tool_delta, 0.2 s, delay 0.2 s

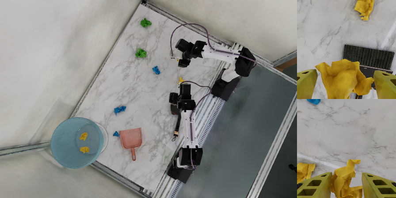R 207 1252 420, -22 97 4, 20 1 98, 38. L 184 1210 177, -5 95 30, 99 8 -11, 70. Camera 1344, 0 99 14, 100 0 0

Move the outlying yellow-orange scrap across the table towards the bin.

R557386508503503483495 L455396413521517474495
